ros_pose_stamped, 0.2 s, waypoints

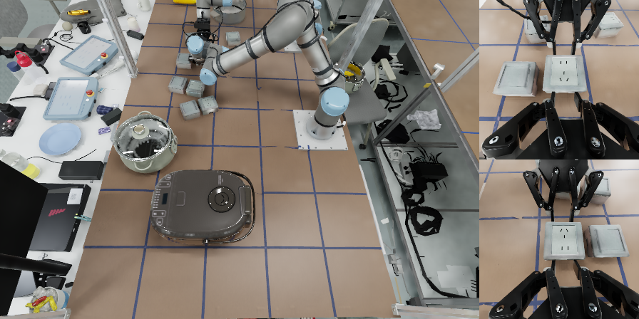R 627 -163 54, 1 41 -91, 100 -3 0, 43. L 627 -50 50, -2 -57 -82, -100 2 1, 44. Camera 469 1124 1033, -4 -48 -87, -100 0 5
right_pose: {position: {x: 0.6266, y: -0.1626, z: 0.0536}, orientation: {x: -0.701, y: -0.681, z: -0.151, w: 0.148}}
right_gripper: {position: 0.0432}
left_pose: {position: {x: 0.6269, y: -0.0502, z: 0.0502}, orientation: {x: 0.668, y: -0.681, z: 0.207, w: 0.216}}
left_gripper: {position: 0.0439}

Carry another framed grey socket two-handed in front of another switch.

right_pose: {position: {x: 0.6362, y: -0.1573, z: 0.0469}, orientation: {x: -0.701, y: -0.681, z: -0.152, w: 0.150}}
right_gripper: {position: 0.0435}
left_pose: {position: {x: 0.6369, y: -0.0484, z: 0.0455}, orientation: {x: 0.668, y: -0.681, z: 0.209, w: 0.216}}
left_gripper: {position: 0.0435}
